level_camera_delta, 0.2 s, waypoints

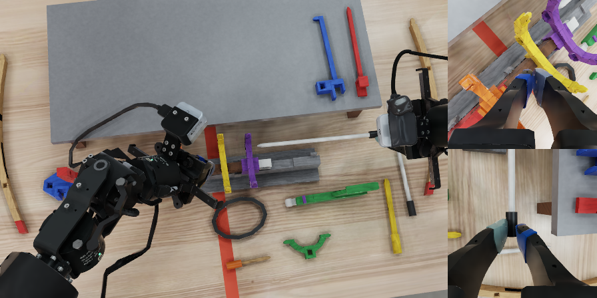R 240 756 229, -50 85 17, -10 -25 96, 10. L -22 748 174, 56 78 28, 76 -35 -55, 0. Camera 824, 0 97 26, 100 0 0

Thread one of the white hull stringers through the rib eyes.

R498498502501501500490 L500500500501501500500
